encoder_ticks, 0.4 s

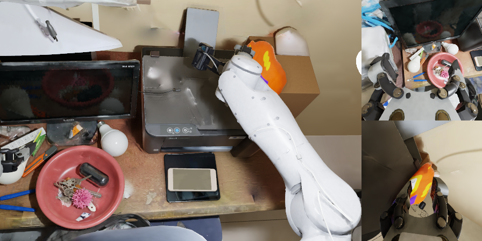R joints 8 -60 -4 -54 -59 -21 54, 724 -343 264, 71 -32 -63, 57 -26 78, 46. L joints 69 -54 -86 -135 56 21 -80, 461 244 305, 82 -12 -56, -15 -99 -1, 121. Camera 144 5 1037, 44 -18 -88, -8 -98 16
2144,1369,2004,1435,1378,1811,2658,46,2834,1433,1068,512,2690,2290,1139,121

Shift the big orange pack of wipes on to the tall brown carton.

2135,1353,1997,1464,1367,1819,2646,45,2834,1433,1068,512,2690,2290,1139,121
